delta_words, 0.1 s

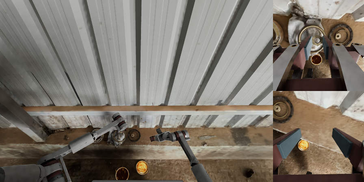R 144 946 447, -13 89 44, 94 -2 34, 67. L -127 919 478, -3 97 23, 99 1 10, 23. Base. Camera 1037, -1 71 70, 100 1 0

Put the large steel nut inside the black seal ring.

R right 0 tipaway 0 close 1 L right 48 down 30 away 11 tipaway 3 cw 13 close 4 B500500500
